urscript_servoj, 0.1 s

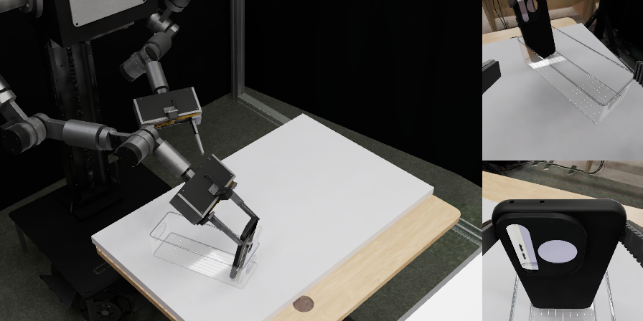R joints 139 -99 -115 -48 9 42 5, 725 -37 157, 75 31 -59, 37 -93 -1, 78. L joints -61 -109 156 -100 76 49 -45, 455 -10 203, 85 -32 -43, -35 -93 -1, 92. Torso joints 621. Base. Camera 1604 -826 1300, -59 52 -62, 66 75 0
servoj([2.4191, -1.7359, -2.0146, -0.8423, 0.1623, 0.7395, 0.0925]) # right
rq_move(38) # right
servoj([-1.0587, -1.8946, 2.7179, -1.7484, 1.3323, 0.8553, -0.7927]) # left
rq_move(1) # left
set_torso([0.621])
set_base([0.000, 0.000, 0.0000])

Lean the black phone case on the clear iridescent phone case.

servoj([2.4207, -1.7359, -2.0154, -0.8303, 0.1626, 0.7337, 0.0925]) # right
rq_move(152) # right
rq_move(0) # left
set_base([0.000, 0.000, -0.0004])
